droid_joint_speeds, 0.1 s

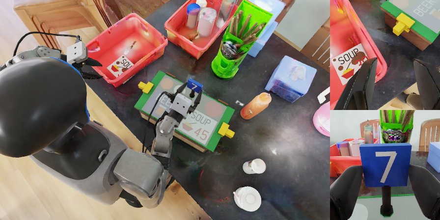R joints 0 -8 13 -18 5 1 -21, 318 -148 168, 99 -11 5, -11 -99 -5, 50. L joints 9 74 22 -35 -55 42 -39, 228 155 200, 44 -65 -62, -82 -57 2, 40. Camera -4 -202 809, 31 15 -94, 43 -90 -1

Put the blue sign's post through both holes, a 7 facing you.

[0.00, 0.02, 0.00, 0.03, -0.02, -0.04, -0.01, 0.12, 0.00, 0.00, 0.00, 0.00, 0.00, 0.00, 0.00, 0.52]
